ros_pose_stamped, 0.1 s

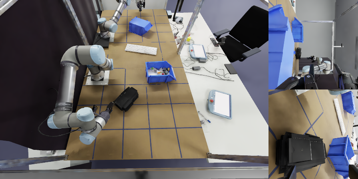R 249 -827 233, 29 80 -53, 38 41 83, 87. L 537 697 233, 15 -99 8, 4 8 100, 35. Camera 421 -1131 1018, 0 49 -87, 100 -1 -1
right_pose: {position: {x: 0.2487, y: -0.8275, z: 0.2325}, orientation: {x: 0.246, y: 0.839, z: 0.485, w: 0.029}}
right_gripper: {position: 0.0872}
left_pose: {position: {x: 0.5370, y: 0.6966, z: 0.2331}, orientation: {x: 0.676, y: 0.068, z: 0.035, w: 0.733}}
left_gripper: {position: 0.0354}

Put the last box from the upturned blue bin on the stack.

finished: true
